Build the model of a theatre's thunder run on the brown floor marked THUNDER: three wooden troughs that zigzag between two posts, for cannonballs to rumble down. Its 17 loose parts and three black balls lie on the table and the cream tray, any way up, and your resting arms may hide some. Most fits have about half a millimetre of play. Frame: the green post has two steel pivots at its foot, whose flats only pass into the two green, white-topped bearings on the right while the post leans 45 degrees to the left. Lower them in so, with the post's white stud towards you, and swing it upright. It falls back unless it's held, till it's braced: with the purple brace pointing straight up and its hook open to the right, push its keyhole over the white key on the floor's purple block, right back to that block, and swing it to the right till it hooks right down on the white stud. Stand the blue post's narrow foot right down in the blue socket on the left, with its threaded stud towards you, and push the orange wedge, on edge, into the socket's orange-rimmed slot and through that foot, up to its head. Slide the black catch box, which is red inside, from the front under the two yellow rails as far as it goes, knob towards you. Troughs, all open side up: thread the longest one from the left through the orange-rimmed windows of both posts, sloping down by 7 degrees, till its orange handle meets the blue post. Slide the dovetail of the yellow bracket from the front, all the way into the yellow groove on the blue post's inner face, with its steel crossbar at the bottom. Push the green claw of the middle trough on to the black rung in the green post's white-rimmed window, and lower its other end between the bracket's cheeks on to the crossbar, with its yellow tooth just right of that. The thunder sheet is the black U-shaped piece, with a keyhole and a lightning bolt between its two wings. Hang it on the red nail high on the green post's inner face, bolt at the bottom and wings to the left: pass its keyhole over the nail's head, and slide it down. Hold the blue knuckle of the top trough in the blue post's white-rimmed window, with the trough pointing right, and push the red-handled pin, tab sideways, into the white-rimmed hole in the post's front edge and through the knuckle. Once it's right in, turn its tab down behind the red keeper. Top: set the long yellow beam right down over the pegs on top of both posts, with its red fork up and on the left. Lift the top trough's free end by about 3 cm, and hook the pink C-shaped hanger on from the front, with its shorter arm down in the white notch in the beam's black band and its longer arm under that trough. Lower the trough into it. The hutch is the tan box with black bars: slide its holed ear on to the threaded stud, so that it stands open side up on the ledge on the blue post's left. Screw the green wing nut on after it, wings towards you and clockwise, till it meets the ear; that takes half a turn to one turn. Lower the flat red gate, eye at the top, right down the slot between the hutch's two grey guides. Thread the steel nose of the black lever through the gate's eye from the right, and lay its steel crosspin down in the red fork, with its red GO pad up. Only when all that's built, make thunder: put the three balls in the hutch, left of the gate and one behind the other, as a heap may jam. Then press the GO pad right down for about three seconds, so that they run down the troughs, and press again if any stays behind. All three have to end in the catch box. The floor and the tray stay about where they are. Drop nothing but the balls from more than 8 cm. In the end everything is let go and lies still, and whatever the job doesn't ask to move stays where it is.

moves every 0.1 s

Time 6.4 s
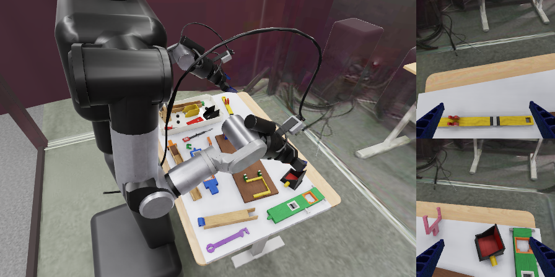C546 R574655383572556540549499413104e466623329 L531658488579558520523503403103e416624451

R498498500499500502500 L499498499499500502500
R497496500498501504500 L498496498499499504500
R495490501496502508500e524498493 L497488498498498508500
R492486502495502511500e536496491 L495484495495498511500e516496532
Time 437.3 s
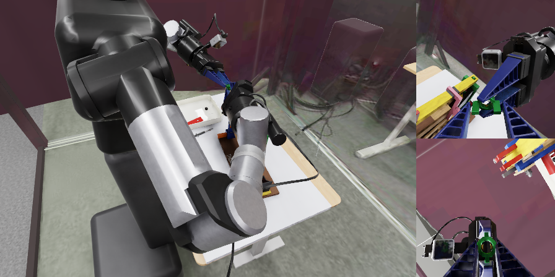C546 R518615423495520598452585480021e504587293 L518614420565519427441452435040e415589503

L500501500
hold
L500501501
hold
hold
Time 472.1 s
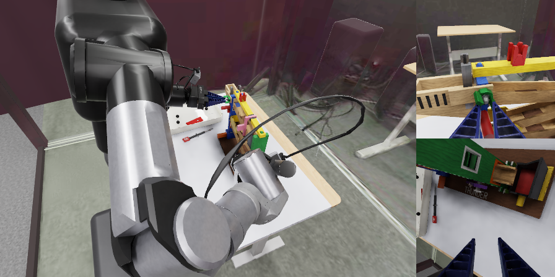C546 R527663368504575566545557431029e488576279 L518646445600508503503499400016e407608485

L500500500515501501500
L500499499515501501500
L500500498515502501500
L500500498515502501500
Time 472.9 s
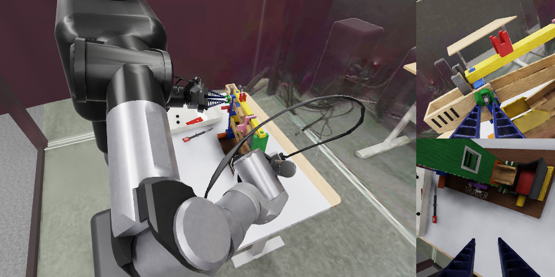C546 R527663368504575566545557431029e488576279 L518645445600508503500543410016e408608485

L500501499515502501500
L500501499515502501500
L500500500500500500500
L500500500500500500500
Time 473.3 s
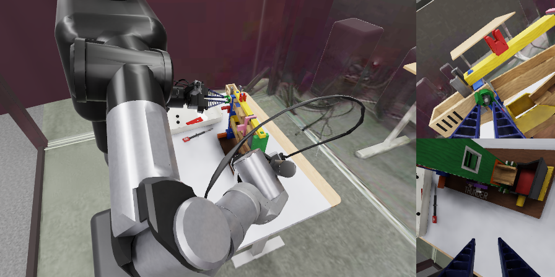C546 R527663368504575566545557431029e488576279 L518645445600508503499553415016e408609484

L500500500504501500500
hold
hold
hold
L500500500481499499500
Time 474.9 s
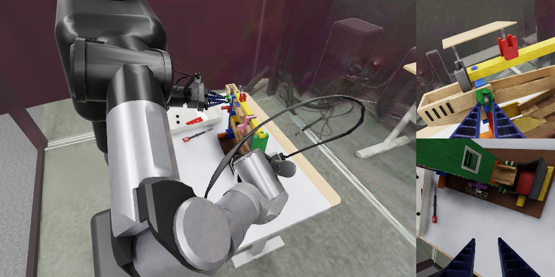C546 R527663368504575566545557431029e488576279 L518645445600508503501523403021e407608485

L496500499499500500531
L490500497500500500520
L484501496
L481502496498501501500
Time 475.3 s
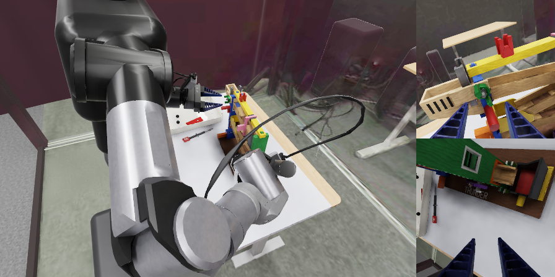C546 R527663368504575566545557431029e488576279 L514645444600508503501522403046e405607485

L482501497495501502500
L487501501490500504500
L491501503486499506500
L495501505484499507500
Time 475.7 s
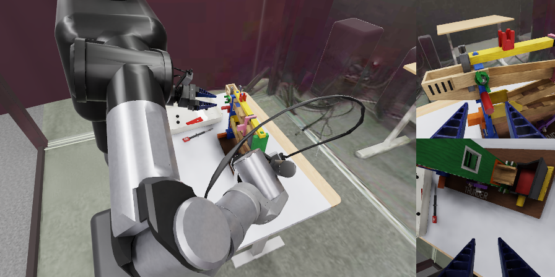C546 R527663368504575566545557431029e488576279 L509646444599515502501506400046e402603488

L497500505483499506500
L498500506484498506500
L498501506484498507500
L498501506483498507500
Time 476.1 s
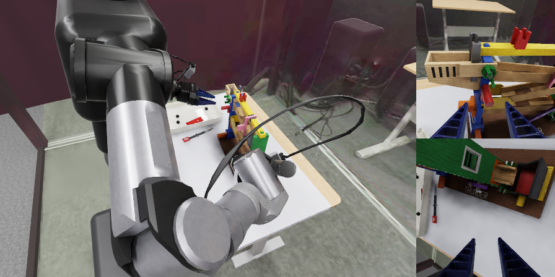C546 R527663368504575566545557431029e488576279 L508647447597526500505481402046e401599492

L498501506483497507500
L499500506484497507500
L500500506484497507500
L500500507484496507500
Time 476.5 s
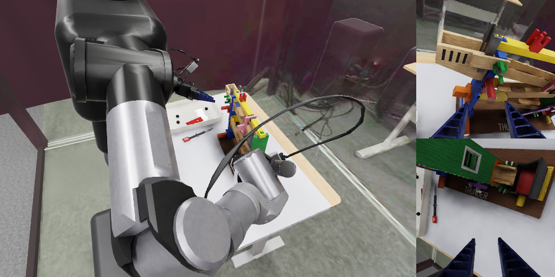C546 R527663368504575566545557431029e488576279 L507649449593537497514459410046e402593496

L500500506484495507500
L500501506484495507500
L500501506485495507500
L499501507486494507500
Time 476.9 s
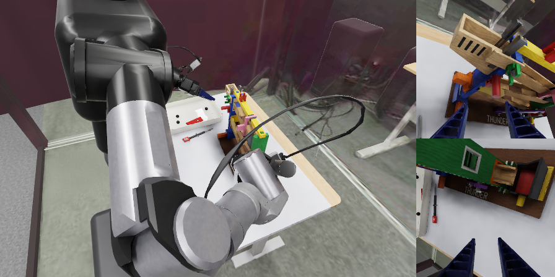C546 R527663368504575566545557431029e488576279 L506650451588547495527441424046e403588500

L499501506485493507500
L500502506485493508500
L500502507486493508500
L500501507486493507500
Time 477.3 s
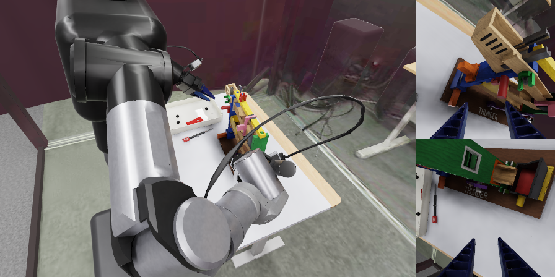C546 R527663368504575566545557431029e488576279 L505652453582556493542430443046e405584503

L500502507486492508500
L500502507487492508500
L501501507487492508500
L500503507487491508500
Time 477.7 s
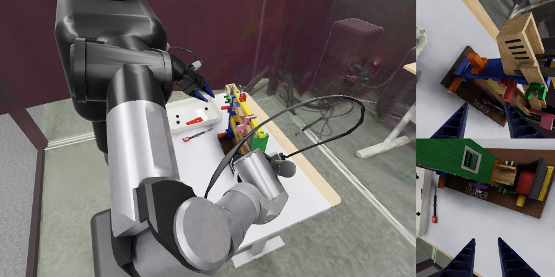C546 R527663368504575566545557431029e488576279 L504654455575565490558427464046e408579506

L500503508488490508500
L499505509488490509500
L500504509489490508500
L501504509489489508500
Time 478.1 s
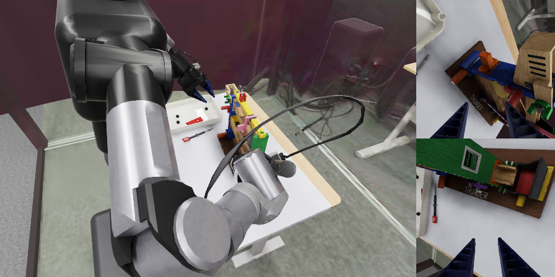C546 R527663368504575566545557431029e488576279 L503656457568572488571431488046e410576508

L500505509489489509500
L500505510490489509500
L500505510490488509500
L500506509490488509500
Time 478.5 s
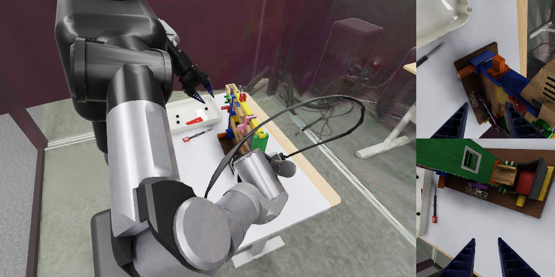C546 R527663368504575566545557431029e488576279 L502658459559579486581442512046e414574509

L501506510491488509500
L500506510491487509500
L499506510492487510500
L499507510493487510500
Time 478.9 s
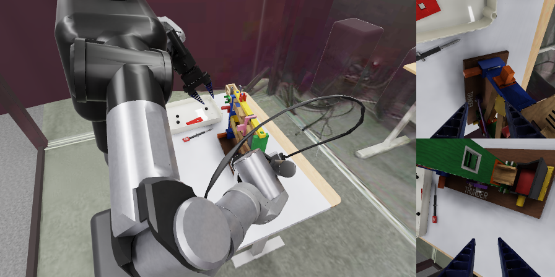C546 R527663368504575566545557431029e488576279 L501661462550585484584458534046e417573510

L500507510493486509500
L500507509492486510500
L501507509493486510500
L501507509494486510500e506508499
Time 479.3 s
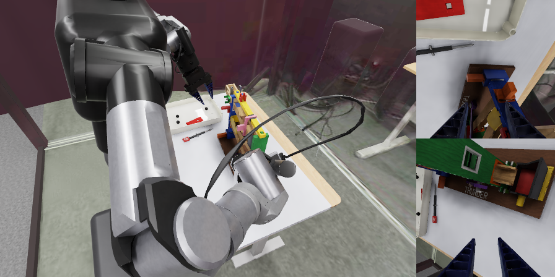C546 R527663368504575566545557431029e488576279 L500664465539590483580475555046e420574510

L500507508493486510500
L500508509494485510500
L500508510495485510500
L500508508495485510500
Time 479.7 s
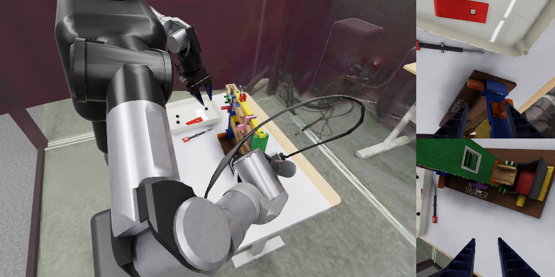C546 R527663368504575566545557431029e488576279 L499668467529594482569493572046e422577509

L500508509496485510500
L500508508496485510500
L500508508496485510500
L500509509497484510500
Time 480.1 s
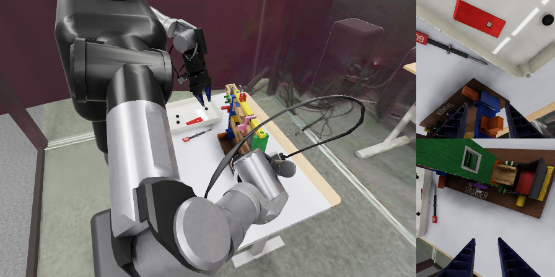C546 R527663368504575566545557431029e488576279 L498671469518596481551508586046e426580508

L500509509498484511500
L500509508498485511500
L500509508498485510500
L499510508499484511500
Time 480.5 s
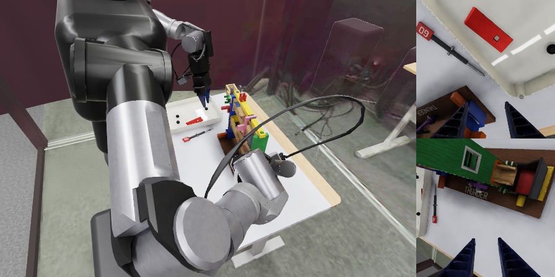C546 R527663368504575566545557431029e488576279 L497675472507598480528517594046e431584507

L498511508499484511500
L499511508499485511500
L498511509500484511500
L499510508501484511500
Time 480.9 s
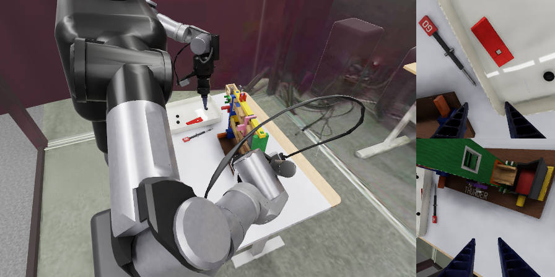C546 R527663368504575566545557431029e488576279 L497680474496598479503521598046e437588504

L498511508501485512500
L498511508502485511500
L498511508502484511500
L498512508503485511500
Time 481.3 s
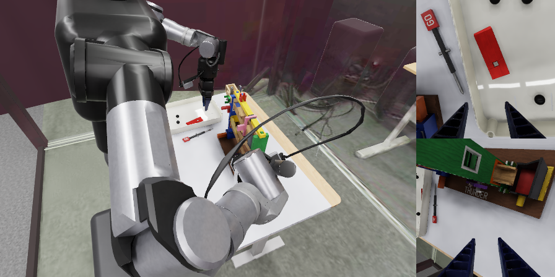C546 R527663368504575566545557431029e488576279 L495684477485597479478517596046e443591500

L499512508503485512500
L498511508504486511500
L499509508504487509500
L499507507503490507500
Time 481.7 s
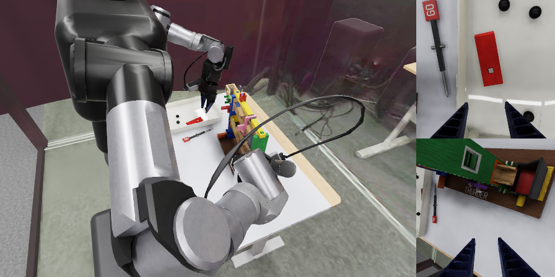C546 R527663368504575566545557431029e488576279 L495688479475595479458509590046e450594496

L499506506503492506500
L498506505503493506500
L499506505503493506500
L500504505502495504500
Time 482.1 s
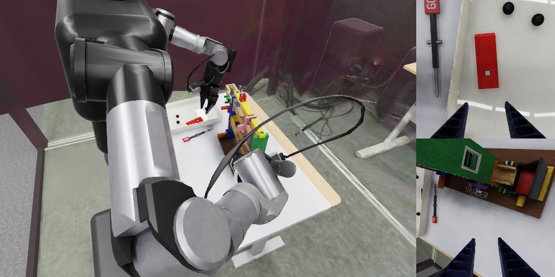C546 R527663368504575566545557431029e488576279 L494691480470593479449503586046e455595493

L500503504502496503500
L499503504502496503500
L500501503501497502500
L500500503
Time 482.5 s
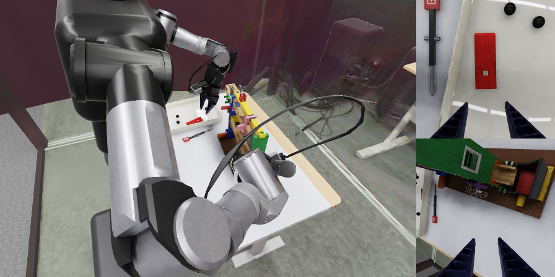C546 R527663368504575566545557431029e488576279 L494692480468592479445500583046e456595491

L500499502
hold
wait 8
L498508498
L495513496
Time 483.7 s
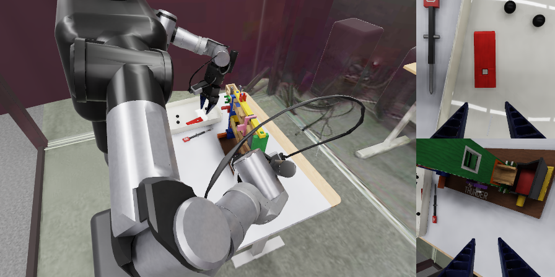C546 R527663368504575566545557431029e488576279 L494693480468593479444500583046e456596491

L493516494
L493514496
L495511497
L495510498
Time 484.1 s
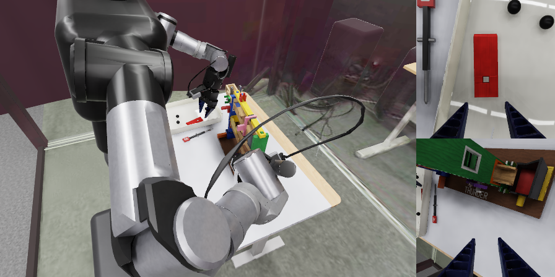C546 R527663368504575566545557431029e488576279 L492697479468592479444500583046e456598489

L495509498
L495509498
L496509498
L496508497
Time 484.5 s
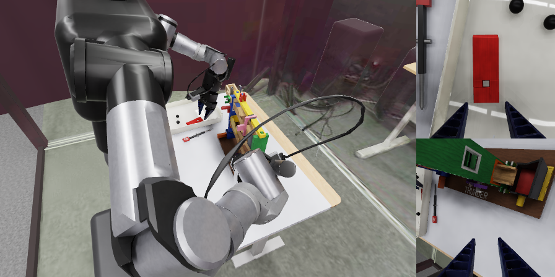C546 R527663368504575566545557431029e488576279 L492700479468592479444500583046e456599488

L496505498
L497503499
L498503499
L498502500
L498502499
L498502499
L498502500
L498502500
L498502499
L498502499
L498502499
L498502499
L498502499
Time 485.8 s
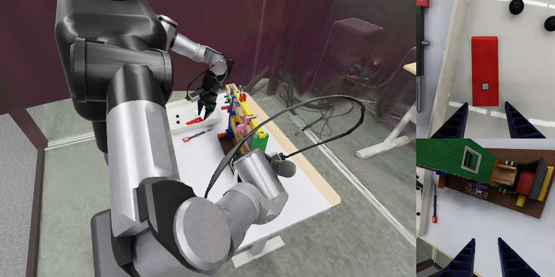C546 R527663368504575566545557431029e488576279 L491701479468592479444500583046e456599488

hold
hold
L500501500500501500460
L500500500500501500460
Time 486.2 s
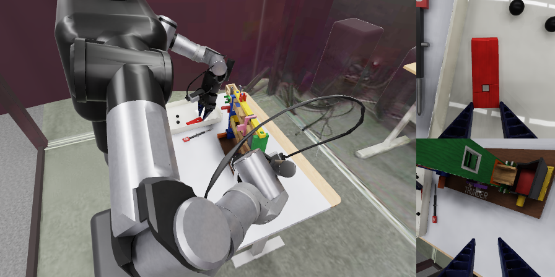C546 R527663368504575566545557431029e488576279 L491701478468592479445500584032e456599488

L500500501501500500466
L500500501501500500468
L500500501500500500468
L500500501500500500468
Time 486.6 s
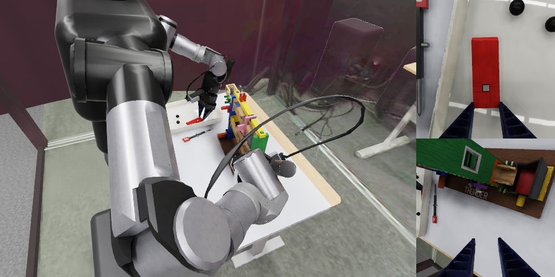C546 R527663368504575566545557431029e489576279 L491701478468592480445499584032e456599488

hold
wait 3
R499498505499499499500 L500496501
R499495509499498497500 L500493501
R498488522500495493500 L500486501
